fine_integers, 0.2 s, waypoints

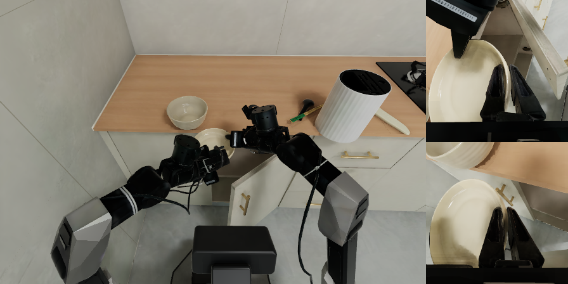R 409 -29 247, 61 60 -52, 41 -80 -44, 10. L 316 -8 239, 55 -70 -45, -81 -31 -50, 11. Camera -64 20 753, 66 1 -75, 0 -100 -1
40887,-2891,24729,-22946,-2683,-10348,969,31639,-783,23884,18630,-17292,15451,1067

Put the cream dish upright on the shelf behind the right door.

40888,-2891,24751,-22936,-2659,-10346,0,31803,-684,24116,18728,-17248,15473,0
